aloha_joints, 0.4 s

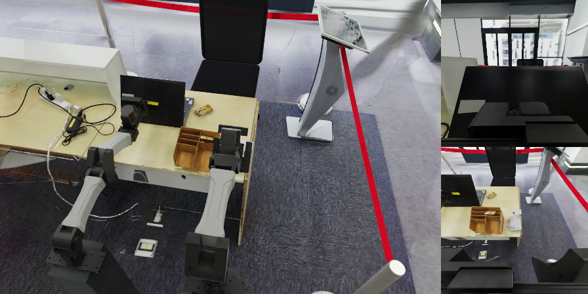R joints 1 71 71 -40 1 0, 337 -248 270, 76 0 -65, 0 -100 0, 74. L joints 1 176 150 33 0 0, 777 259 112, 99 1 13, 1 -100 1, 0. Camera -300 -329 1087, 65 12 -75, 18 -98 0
[0.014, 3.064, 2.618, 0.578, 0.000, -0.006, 0.00, 0.010, 1.248, 1.245, -0.706, 0.012, 0.001, 1.00]

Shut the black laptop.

[0.006, 3.151, 2.656, 0.446, 0.009, -0.004, 0.00, 0.010, 1.248, 1.245, -0.706, 0.012, 0.001, 1.00]
